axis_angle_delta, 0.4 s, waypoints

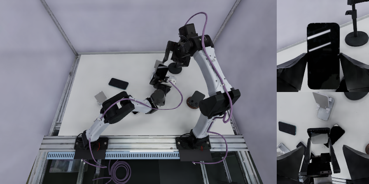R 404 -175 271, 55 18 -82, -13 -95 -29, 90. L 381 -125 164, 97 -17 15, -10 -93 -35, 70. Camera -127 5 847, 50 2 -87, 0 -100 -2

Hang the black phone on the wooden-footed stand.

left position: -0.5 -2.0 2.9; rotation: -0.58 -0.70 -0.42 5.6; gripper: 2.9
